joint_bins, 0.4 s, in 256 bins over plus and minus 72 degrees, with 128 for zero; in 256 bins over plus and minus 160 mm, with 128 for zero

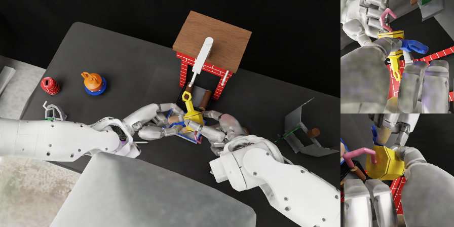R joints 87 -54 -8 121 -25 -34 -39, 392 -18 251, 2 88 -47, -55 40 73, 44, tips -50 -72 198, -49 -125 198, -22 -77 96, -3 -81 91, 17 -87 82. L joints 77 -52 -22 109 -34 -39 16, 384 9 233, 6 -98 -18, 94 12 -33, 9, tips -37 94 189, -37 110 190, -17 82 97, 2 84 90, 22 86 82. Camera 197 -12 875, 30 9 -95, 28 -96 0

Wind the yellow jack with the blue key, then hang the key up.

154 137 106 127 155 115 128 0 128 128 128 128 128 128 128 128 128 128 128 128 128 128 128 126 131 126 130 120 108 127 0 128 128 128 128 128 128 128 128 128 128 128 128 128 128 128
